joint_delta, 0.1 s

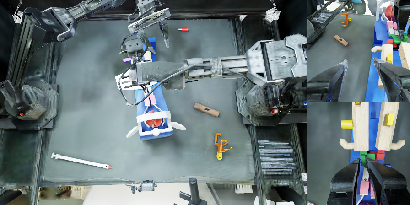R joints 1 23 -17 -16 79 80, 43 18 163, 28 8 -96, 25 -97 -1, 8. L joints 39 47 -39 -67 99 107, 164 -50 184, -85 -39 -36, -39 92 -8, 44. Camera -198 -18 812, 25 -1 -97, -2 -100 1

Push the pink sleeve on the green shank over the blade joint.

R492503506515489493492 L500500500500500500501
